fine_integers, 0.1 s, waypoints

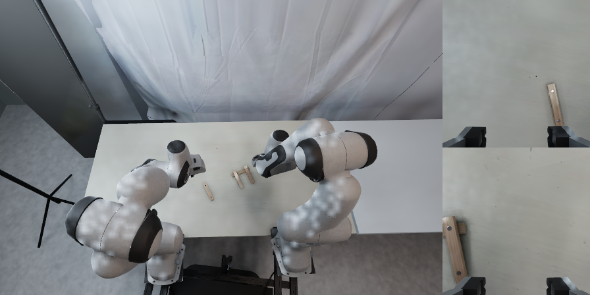R 382 -241 110, 1 1 -100, 19 -98 0, 46. L 297 188 188, -2 0 -100, 19 -98 0, 48. Camera -163 42 1281, 49 -3 -87, -5 -100 0
38208,-24079,10985,-31209,-3062,-115,4575,29742,18850,18846,-31255,-2924,366,4835

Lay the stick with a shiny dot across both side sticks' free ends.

35800,-31857,16583,-31356,-1879,3,4488,28979,12940,10727,-31216,-4437,1010,4686
